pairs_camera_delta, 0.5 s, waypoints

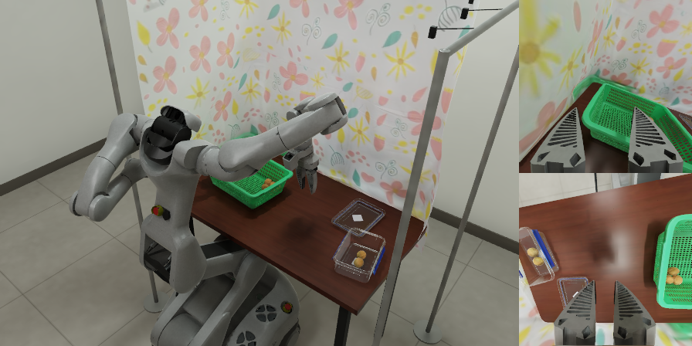R 192 59 1821, 15 79 60, -68 -36 64, 45. L -223 -58 2010, 59 -9 81, 81 3 -58, 119. Camera 1237, 0 -83 -56

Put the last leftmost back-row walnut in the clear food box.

R: position x=-127 y=-81 z=+125 rotation rx=+4.5 ry=+0.5 rz=-1.0 grip=+2 | L: grip=-1
